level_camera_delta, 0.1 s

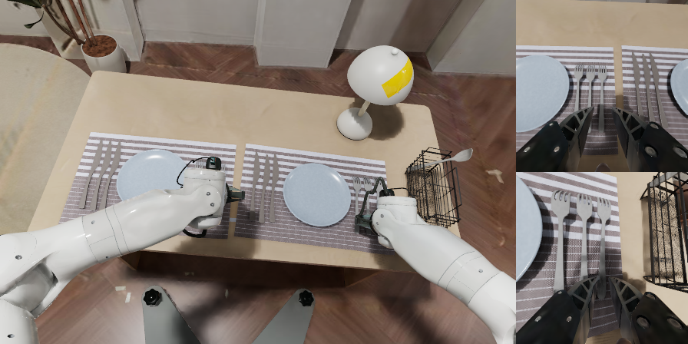R 419 837 308, 30 90 31, 95 -27 -13, 21. L -42 769 350, 5 89 45, 100 -3 -6, 28. Camera 849, 8 88 48, 100 -9 0

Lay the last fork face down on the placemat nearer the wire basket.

R502500499500500500506 L500500500500500500501
